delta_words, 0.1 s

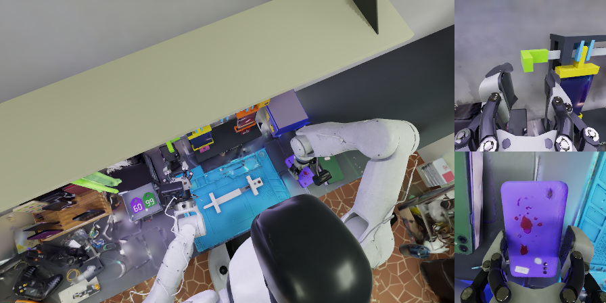R 325 1168 233, 16 95 -26, -85 0 -52, 79. L -186 914 225, -23 -26 94, 97 0 23, 40. Camera 1228, 0 96 27, 100 0 0

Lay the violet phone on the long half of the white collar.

R left 5 up 1 near 2 cw 3 close 17 L right 0 tipaway 0 open 1
